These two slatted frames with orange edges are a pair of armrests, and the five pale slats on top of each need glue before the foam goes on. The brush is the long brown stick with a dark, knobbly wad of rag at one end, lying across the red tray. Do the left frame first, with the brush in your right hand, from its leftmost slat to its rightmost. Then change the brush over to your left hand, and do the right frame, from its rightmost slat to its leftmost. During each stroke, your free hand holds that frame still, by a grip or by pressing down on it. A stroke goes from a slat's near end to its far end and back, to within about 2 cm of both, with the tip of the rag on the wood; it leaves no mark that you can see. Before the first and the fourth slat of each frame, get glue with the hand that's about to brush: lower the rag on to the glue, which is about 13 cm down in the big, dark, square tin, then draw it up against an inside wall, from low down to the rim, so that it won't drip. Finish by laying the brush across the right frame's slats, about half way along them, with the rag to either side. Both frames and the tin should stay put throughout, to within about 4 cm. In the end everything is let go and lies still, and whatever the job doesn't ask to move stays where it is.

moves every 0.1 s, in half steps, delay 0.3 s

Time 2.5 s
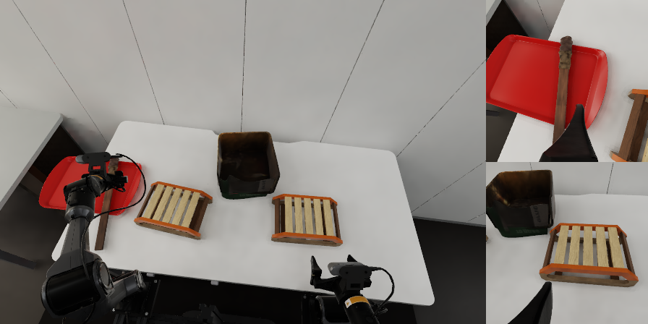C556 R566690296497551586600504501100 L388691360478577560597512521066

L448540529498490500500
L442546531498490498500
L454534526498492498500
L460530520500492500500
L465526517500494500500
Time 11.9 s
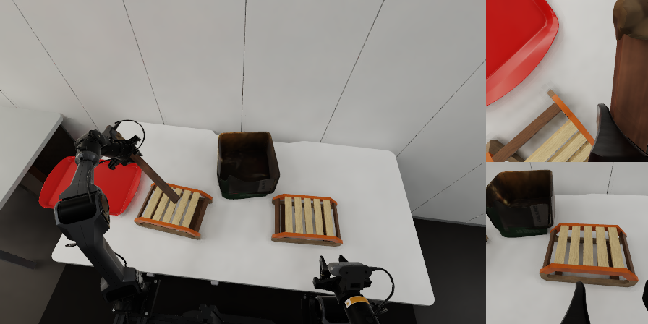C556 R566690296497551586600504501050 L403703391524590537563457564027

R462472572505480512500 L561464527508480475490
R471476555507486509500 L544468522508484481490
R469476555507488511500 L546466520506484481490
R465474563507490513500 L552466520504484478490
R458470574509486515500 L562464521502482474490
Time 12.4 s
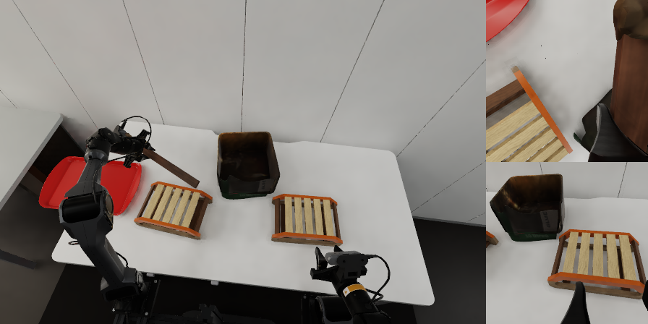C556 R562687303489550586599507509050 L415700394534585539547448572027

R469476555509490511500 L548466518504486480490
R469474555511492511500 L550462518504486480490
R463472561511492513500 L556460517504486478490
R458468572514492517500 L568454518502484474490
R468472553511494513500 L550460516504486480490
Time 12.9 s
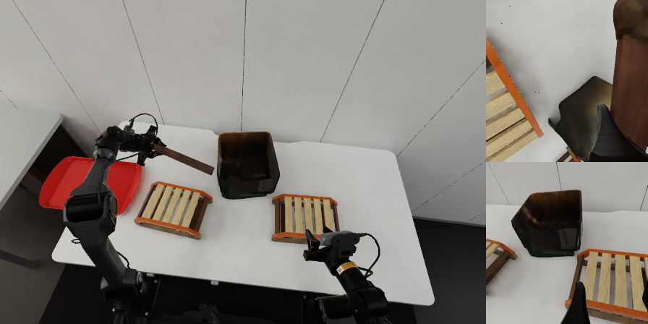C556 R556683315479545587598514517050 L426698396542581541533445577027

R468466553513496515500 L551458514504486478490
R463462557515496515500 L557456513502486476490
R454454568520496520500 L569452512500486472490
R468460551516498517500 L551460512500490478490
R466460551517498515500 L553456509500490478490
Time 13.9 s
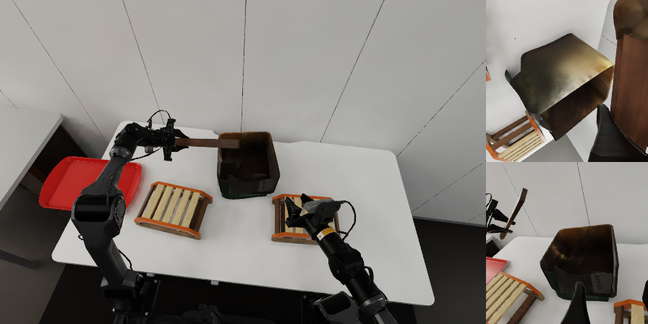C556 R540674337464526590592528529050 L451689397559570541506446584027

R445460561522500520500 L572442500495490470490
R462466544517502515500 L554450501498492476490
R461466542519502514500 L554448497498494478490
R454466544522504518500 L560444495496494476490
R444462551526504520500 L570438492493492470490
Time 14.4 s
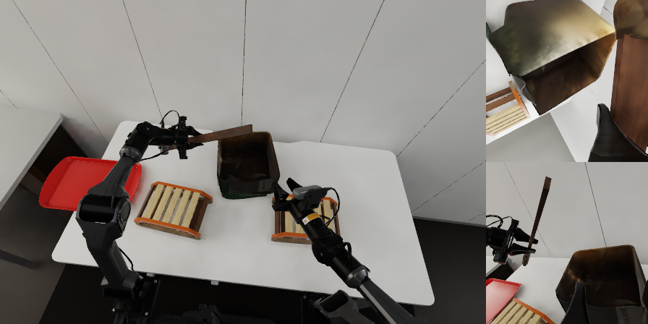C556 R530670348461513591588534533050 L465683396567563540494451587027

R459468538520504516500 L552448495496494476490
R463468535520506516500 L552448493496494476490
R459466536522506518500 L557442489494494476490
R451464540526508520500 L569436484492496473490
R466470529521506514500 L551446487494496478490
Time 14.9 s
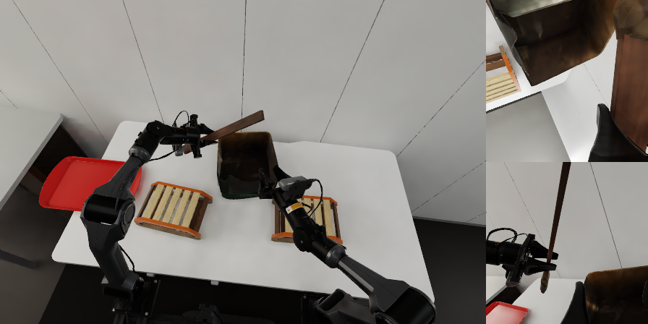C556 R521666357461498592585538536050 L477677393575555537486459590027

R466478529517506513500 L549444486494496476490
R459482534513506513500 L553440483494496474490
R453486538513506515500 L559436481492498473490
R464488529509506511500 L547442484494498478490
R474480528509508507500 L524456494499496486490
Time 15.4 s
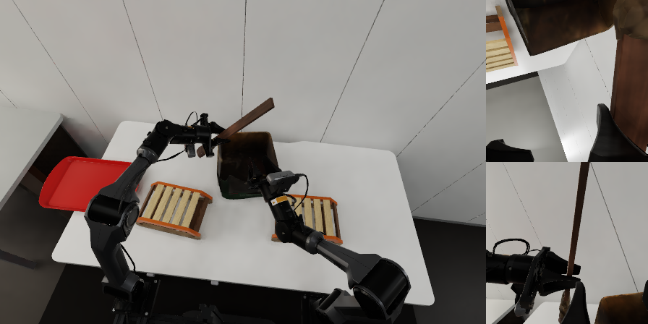C556 R512662364465483592583540538050 L489670389581548533481468593027

R481474530507510505500 L506472501501496492490
R485474531506510503500 L499476506503494494490
R486478527506510501500 L499476506503494494490
R490482523506508501500 L499476506503496494490
R490484519504506502500 L498478504503496494490
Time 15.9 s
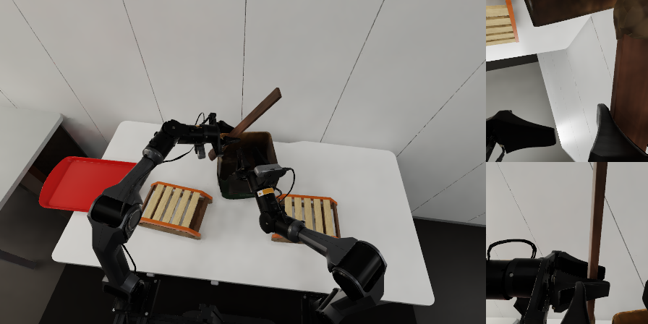C556 R505660370470478593582543537050 L496665386585542531479474594027

R491484515504506502500 L498482504504496496490
R491486515504506502500 L496486504
R491488515504506500500 L498494502
R493488513504506500500
R495488508
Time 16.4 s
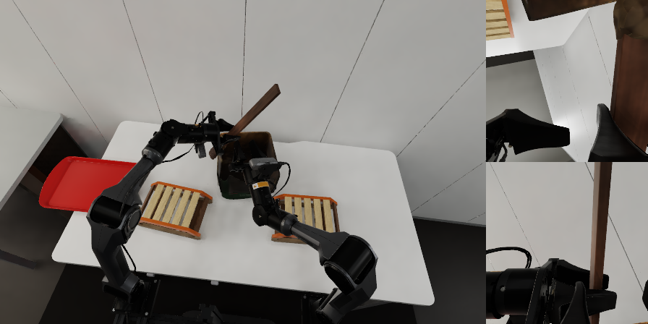C556 R503657375475475594584543534050 L496663387586540533476474594027

R496492504
R498494502
R498494500
R498494500
R498494500
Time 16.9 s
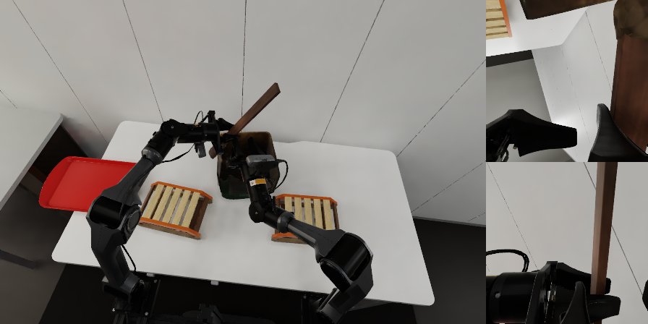C556 R502656377477474594585543532050 L496663387586540533476473593027

R500496500
R500496500
hold
hold
hold
hold
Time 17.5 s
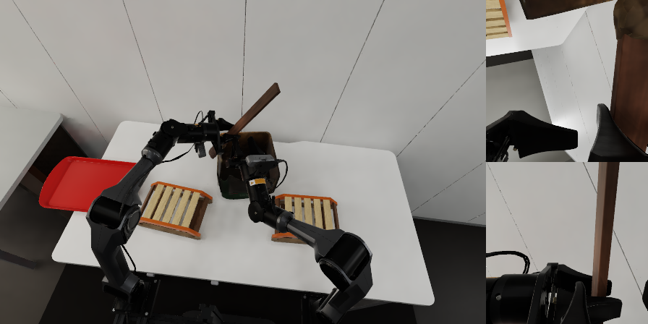C556 R502656377478473594585543532050 L496663387586540534476473593027

R494494521500500498491
R489488537500500496491
R486488543
R491496531
R492498527
R494500527
R496498526
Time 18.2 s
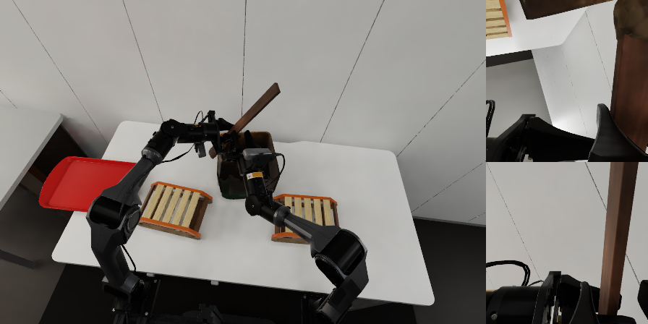C556 R500653381478472594585542532042 L496663387586540534476473593027

R496500524
R496500518
R495500516
R493502517
R494502519
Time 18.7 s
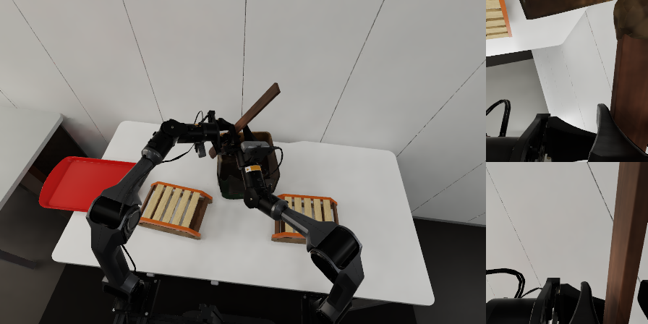C556 R499652386478473594585542532042 L496663387586540534476473593027

R493506517
R495510512497498494500
R495512508497498494500
R495514507497496494500
R495514507497496494500
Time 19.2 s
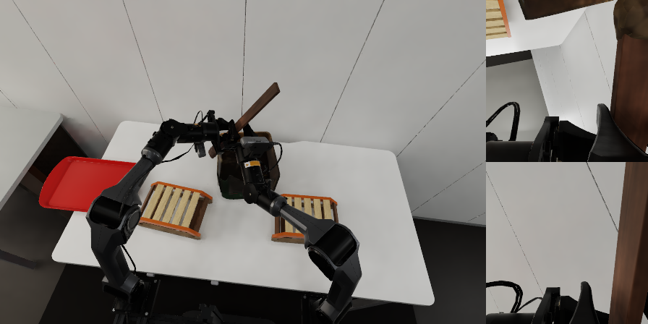C556 R498650389479472593584543532042 L496663387585539534475473593027

R496514504497498494500
R496516504495498494500
R496514504496498496500
R496514504496498496500
R496514504
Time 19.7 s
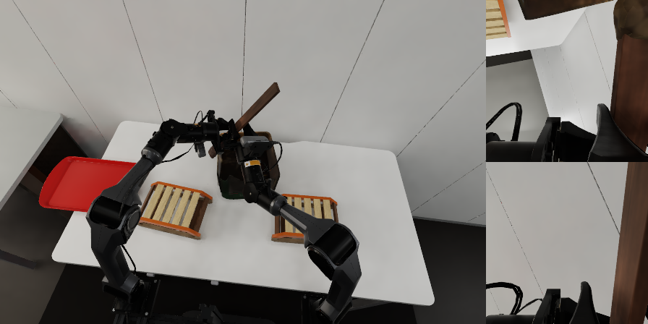C556 R498649389478471593585542533042 L496663387585539534475473593027

R498512504
R498510502 L502496498
R498508502 L502496498
R500508502 L502496498
R500508502
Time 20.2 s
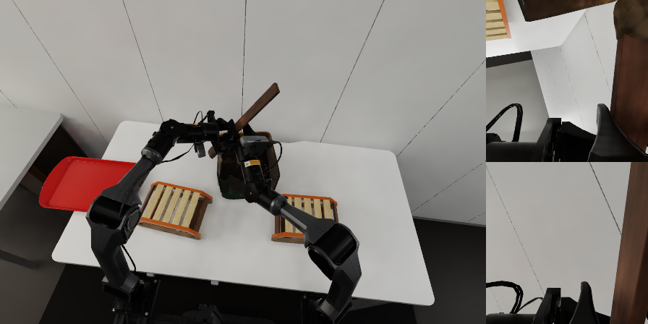C556 R498650389477472593585542533042 L495663387585540534475473593027

R500506502
R500506500
R498506500
R498506500
R498504500
R498504500
R498504500
R498504500
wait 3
R498504498500500498460
R498504498500500498460
R500498498500500500473
R502490498502500504490
R504490498502500504490
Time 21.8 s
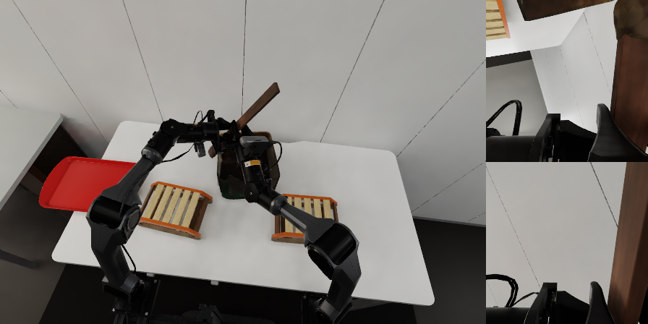C556 R498652390477474594585540532018 L496663388585540534475473593027

R504490498502500502490
R504490498
R502490498
R502492498
R502492498
R502492498
R502492498
R502492498
R502494498
R502494500
R502496500
R502496500
hold
L500504500
L500504500
hold
L500504500500502500516
R500496498 L500504500500502500516
L477494492500500500513
L460486481
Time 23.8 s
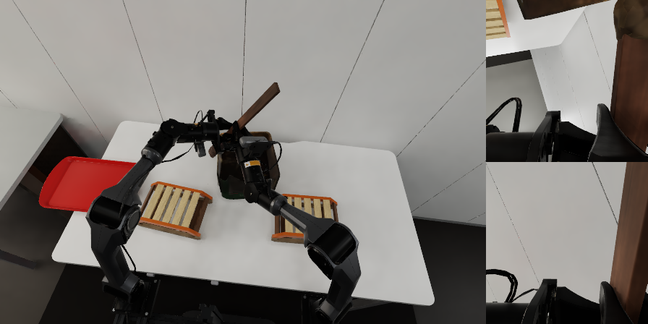C556 R498652390477473594585540533010 L496662387585539534475472593027

L439482471505500506500
L427484468509498507500
R500496500 L419490469513494509500
R502494500 L440504485509494507500
R509496509498502498490 L440528499511496513500
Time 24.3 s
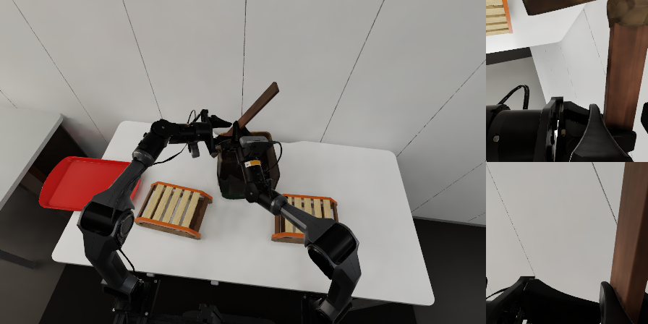C556 R498652390476474594586540533010 L490658383586538535475472593041

R516498519495504492490 L430548508514498519500
R521500528493506487490 L420560507516498525500
R520494524497504490490 L439546509512498519500
R524494526497504488490 L440544505514500523500
R529494532495504484490 L432550502521504528500
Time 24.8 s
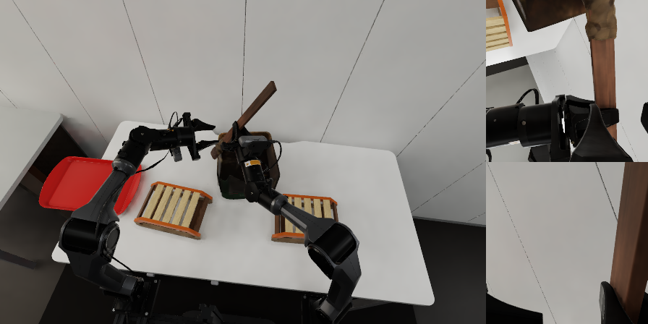C556 R498653391476477594587537532010 L477658379582539541475462589041

R527492528495504484490 L440550499518506526500
R531490529494504480490 L434554500521508530500
R535490533492504479490 L429556496525510534500
R541488535492504477490 L425558494530512540500
R545486534492502475490 L427556494530514542500
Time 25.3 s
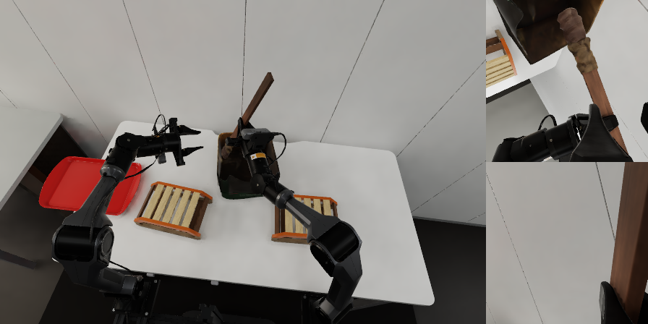C556 R502655396475485596592529528010 L465664379577544545481448583041

R547484530494500474490 L429554494530516542500
R547482528494500474490 L431554492528518540500
R546480524494498474490 L431554490528520540500
R544480522496496474490 L431552490528520540500
R533480513497498484490 L431552488528520542500
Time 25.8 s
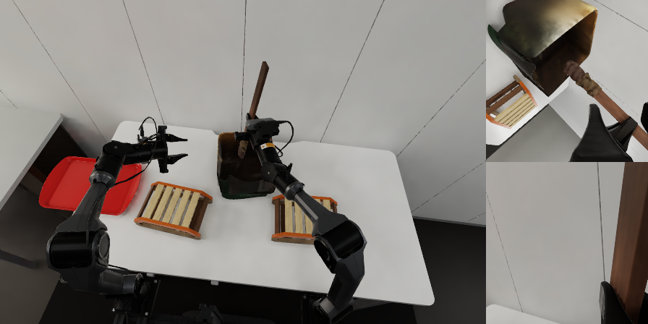C556 R509657403473497596596512527010 L452672377570551549502429571041

R520480504499500494490 L431552488526520542500
R512478499 L427554486526522542500
R506476497 L424554485524522542500
R506474497504500504490 L420558481522522540500
R506474497504500504490 L418562479519522538500
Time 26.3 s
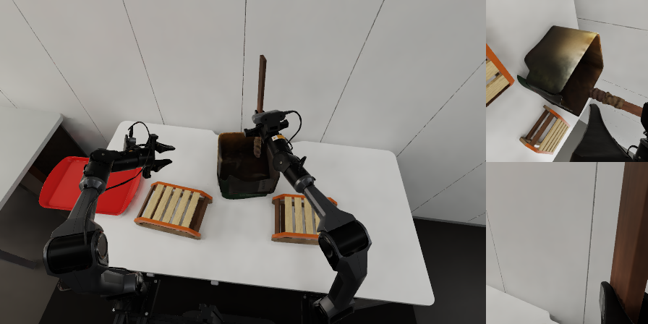C556 R516657407472506596596500528010 L439679375563557552529420553042

R506478497 L438552483513518529500
R504488500 L440558483508518527500
R502496500 L436568481504518526500
L430578480504518526500
L428584476502518524500
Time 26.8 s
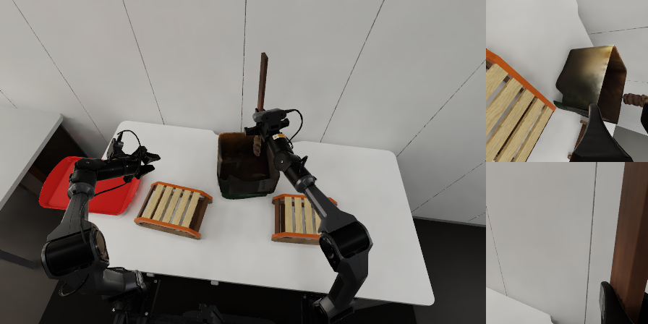C556 R516655406472504596596501528010 L426685373556562555552422535042

L429584472502520522500
L431584470502522520500
L452566474499516514500
L455566472499516512500
L451572466499518512500
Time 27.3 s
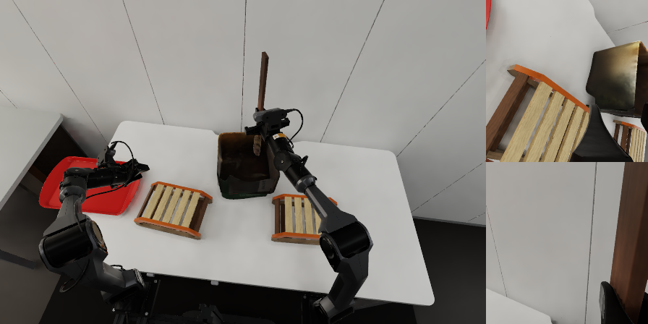C556 R516654406471504596596501529010 L413697369551567553568430522042

L442582459499520512500
L459566465497516508500
L462566461499518506500
L460570455501520506500
L455576450501522506500
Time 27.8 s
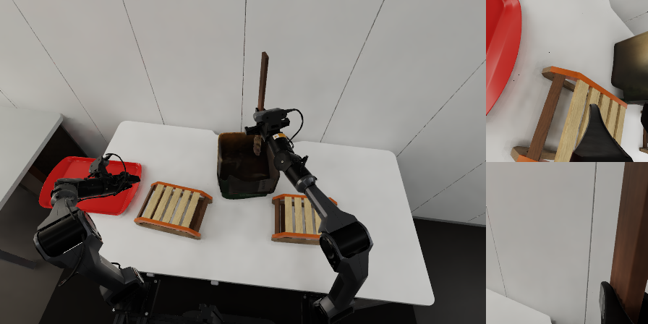C556 R516654406471504596596501529010 L402707365550570551576437513042

L466564457500518504500
L476554458500516502500
L482548459502516500500
L484546459500514500500
L487542463500514500500
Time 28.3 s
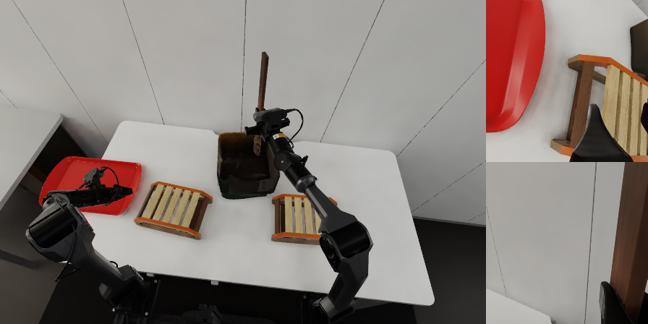C556 R516654406471504596596501529010 L394717359551571548580441502042

L491538467500512498500
L495534470498510496500
L497532470498508496500
L498530472498508496500
L498530472498510496500
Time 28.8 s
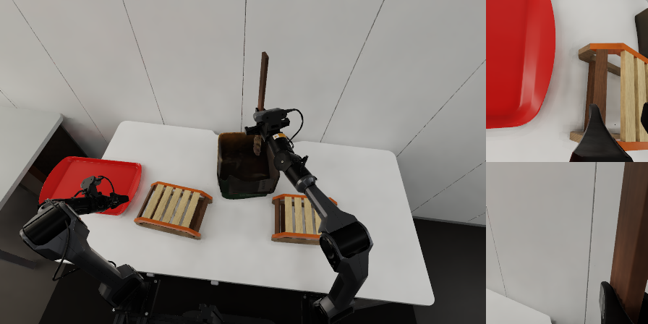C556 R516654406471504596596501529010 L391722355552571548582443495042

L498528472498510496500
L500524476496508496500
L502520480495506494500
L505518484495504494500
L505516484495504494500
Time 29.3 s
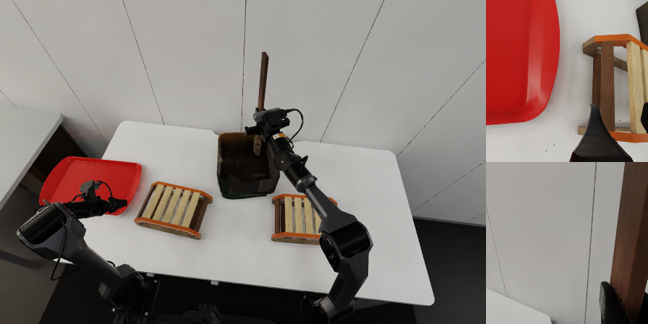C556 R516654406471504596596501529010 L389725352553570548582444491042

L505516484495504494500
L505516486495504494500
L505512488496504496500
L503508492
L501504494
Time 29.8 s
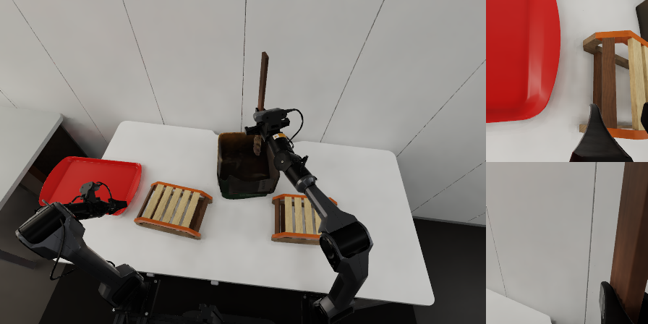C556 R516654406471504596596501529010 L389726351554570547582443490042

hold
hold
hold
hold
R496530504
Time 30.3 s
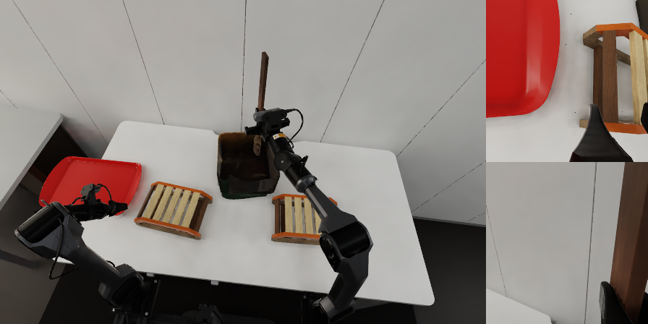C556 R516654406471504596596501529010 L389727350556570545581442490042

R495558508500502496490
R493572513
R491584515501502494490
R491590515
R493588513502500496490
R491586513502500496490
R491586515501502494490
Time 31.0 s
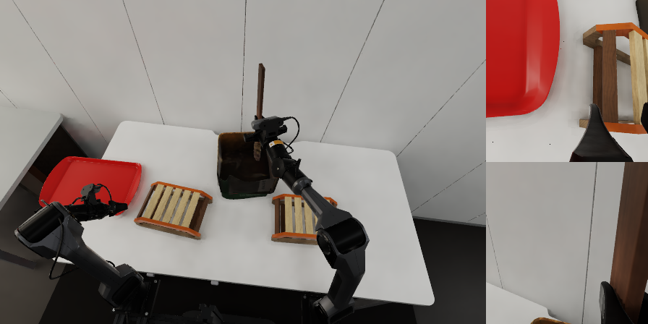C556 R516666408472506596596498528010 L389727350556570545581442490042

R495574514
R495574510
R495574508502500498490
R497566506
R498556504
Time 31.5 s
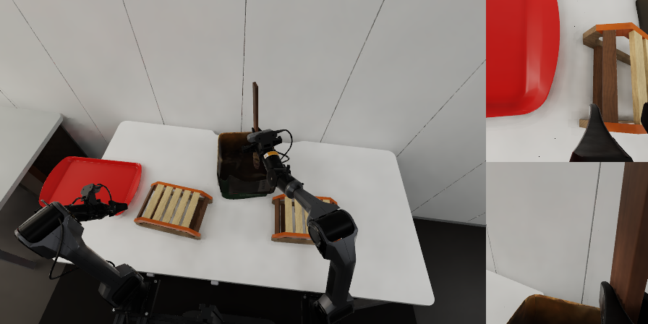C556 R514683410473508596596495527010 L389727350556570545581442490042

R500532504
R500520502
R498500500500504496490
R498478498499506494490
R530482499503512488490
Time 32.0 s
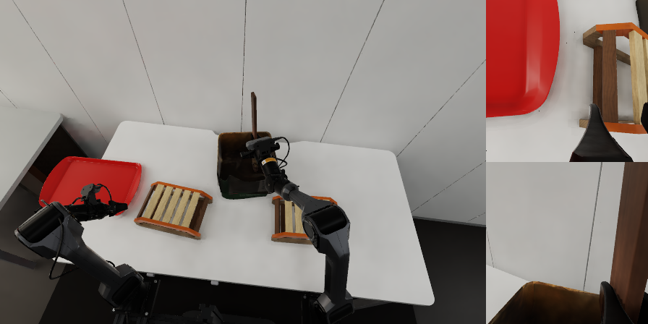C556 R514692410473506596596494527010 L389727350556570545581442490042

R558484499505514484490
R552490499507512487490
R552496503505512492490
R547498504506510495490
R534494503506506497490
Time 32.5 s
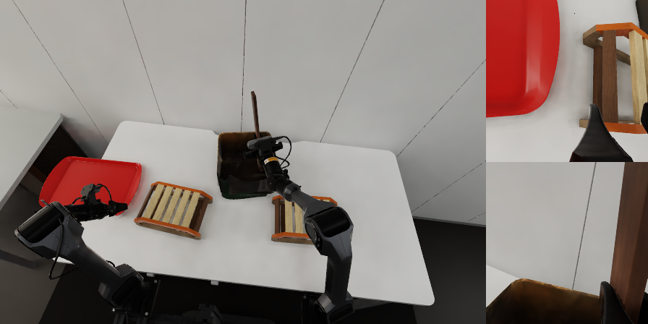C556 R519690410478507597596487523010 L389727350556570545581442490042

R524488502506504499490
R516472501506502495490
R512456501505502493490
R512434501503502494490
R512418503503504494490
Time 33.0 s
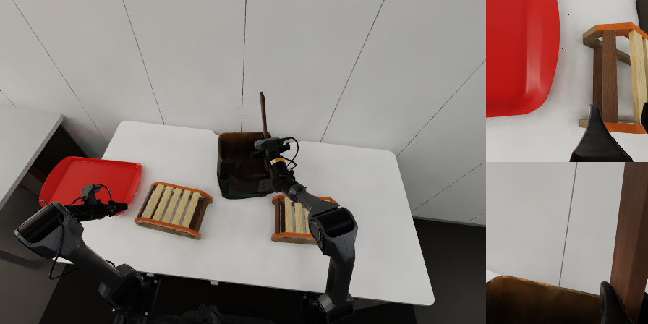C556 R525691410482507598597487519010 L389727350556570545581442490042

R512406503503504494490
R512400503505504493490
R508402501505502493490
R508406501503502494490
R506412501503502494490
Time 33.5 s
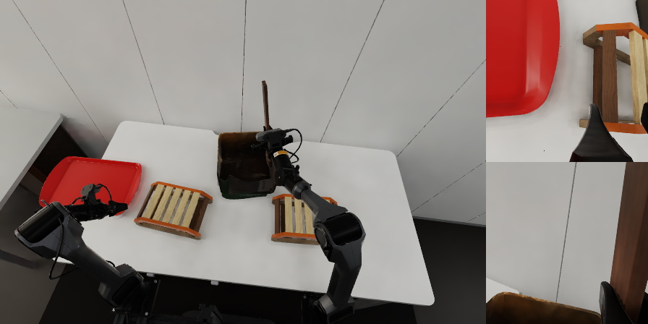C556 R525678410482507598597487519010 L389727350556570545581442490042

R506418501503502494490
R504428500
R500434500
R476458476500496498490
R454478454500492500490
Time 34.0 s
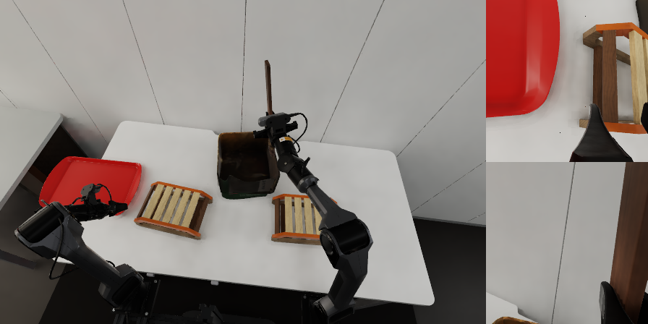C556 R526660410482506598597485518010 L389727350556570545581442490042

R436492437500490502490
R450500452500492502490
R454502454500492500490
R451500448502492500490
R444500439504490500490
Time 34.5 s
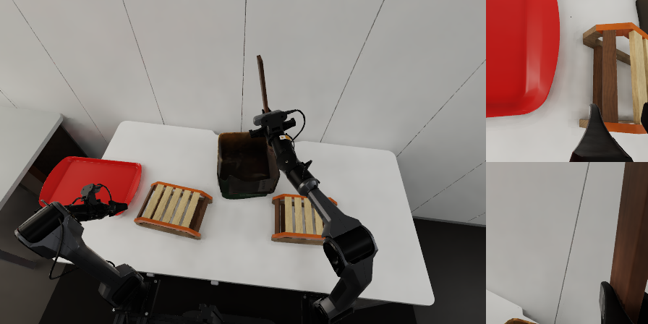C556 R520654403479505598596483521010 L389727350556570545581442490042

R454498452504492500490
R454500452504492500490
R451500446504490500490
R440500437506488499490
R454498454506490499490
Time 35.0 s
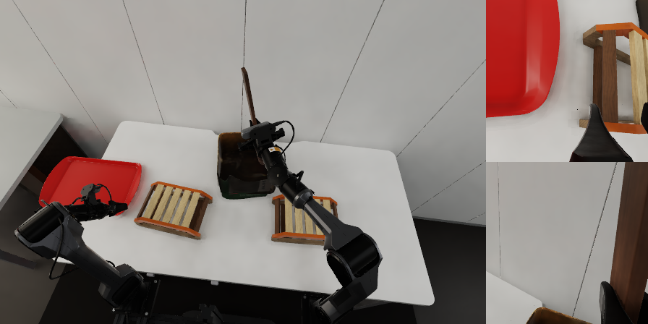C556 R511655393473505596595482528010 L389727350556570545581442490042

R454498454506490501490
R449498448506488501490
R440500439506486501490
R454498452506488499490
R454496454506486501490
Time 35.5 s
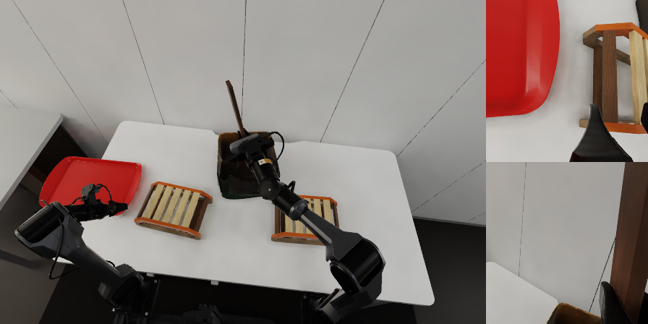C556 R501656383466503594592482534010 L389727350556570545581442490042

R447492448508484503490
R438490439508482503490
R452492452506486501490
R450490454506484503490
R444486453508482505490
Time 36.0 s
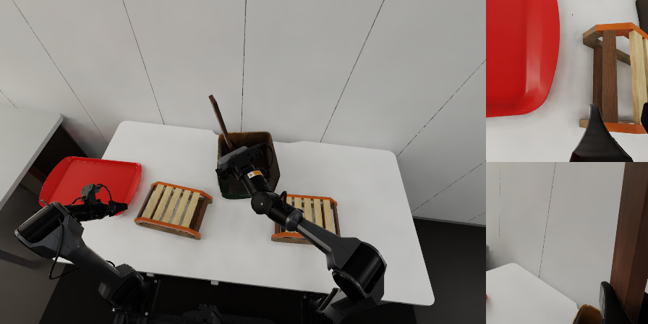C556 R490656372456500590588481544010 L389727350556570545581442490042

R433484444508478505490
R448490458506484503490
R441504471504484502490
R428514478504484500490
R412520478504482500490
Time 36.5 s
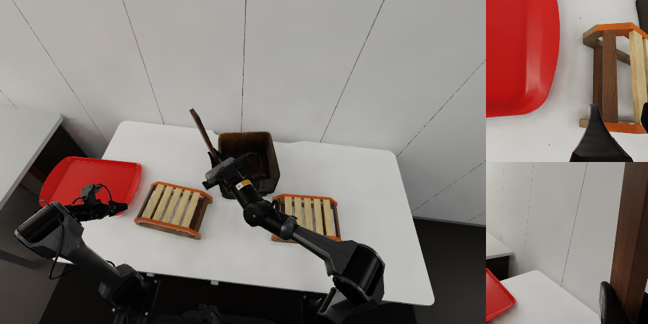C556 R480654363445496584583481553010 L389727350556570545581442490042

R432514484504486500490
R435516488504488500490
R429522492502488500490
R417530491502486500490
R435524494502488500490
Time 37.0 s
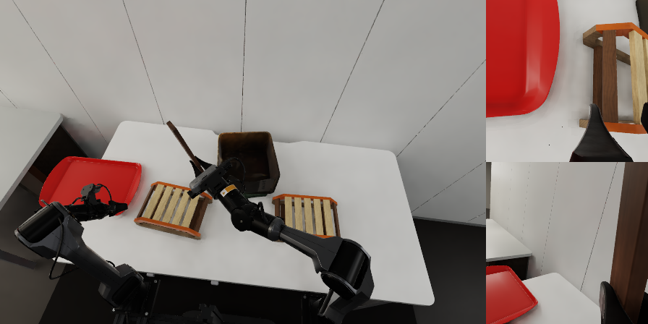C556 R466657357435495576575480563010 L389727350556570545581442490042

R437530495502488498490
R431534496500488498490
R423540495500488496490
R437536493500490496490
R447534495500490496490
